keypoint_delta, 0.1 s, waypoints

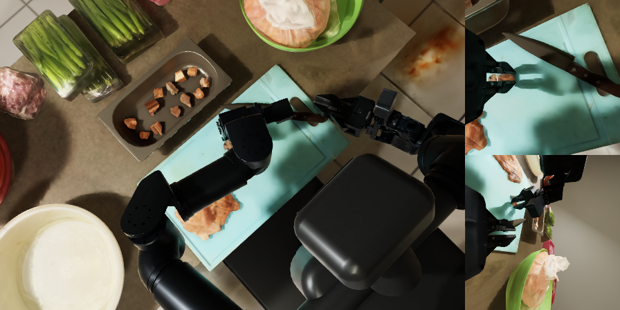R 217 880 268, -85 28 44, 47 6 88, 8. L 18 987 201, 0 100 0, 34 0 -94, 15. Camera 1012, 0 99 16, 100 0 0

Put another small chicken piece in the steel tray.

R500499501497500495501501503 L490470500498500504502500496
